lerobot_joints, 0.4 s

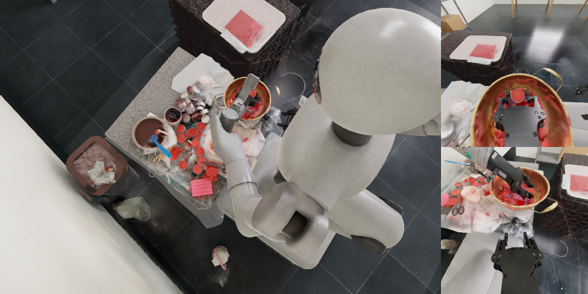R joints -65 10 -6 -104 -1 -14 2, 132 -183 68, 76 20 -62, 24 -97 -1, 44. L joints -12 1 48 -67 13 12 -41, 302 -197 85, 6 -82 -58, -100 -7 0, 44. Camera 110 317 1243, 14 -21 -97, -83 -56 1
{"right_j1.pos": -64.6, "right_j2.pos": 10.1, "right_j3.pos": -5.8, "right_j4.pos": -103.7, "right_j5.pos": -1.3, "right_j6.pos": -13.5, "right_j7.pos": 2.3, "right_grip.pos": 62, "left_j1.pos": -12.1, "left_j2.pos": 0.6, "left_j3.pos": 48.2, "left_j4.pos": -67.0, "left_j5.pos": 13.1, "left_j6.pos": 11.5, "left_j7.pos": -41.1, "left_grip.pos": 63}

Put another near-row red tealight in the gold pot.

{"right_j1.pos": -64.6, "right_j2.pos": 10.1, "right_j3.pos": -5.8, "right_j4.pos": -103.7, "right_j5.pos": -1.3, "right_j6.pos": -13.5, "right_j7.pos": 2.3, "right_grip.pos": 60, "left_j1.pos": -10.3, "left_j2.pos": 6.9, "left_j3.pos": 46.5, "left_j4.pos": -82.9, "left_j5.pos": 12.0, "left_j6.pos": 21.1, "left_j7.pos": -45.6, "left_grip.pos": 63}
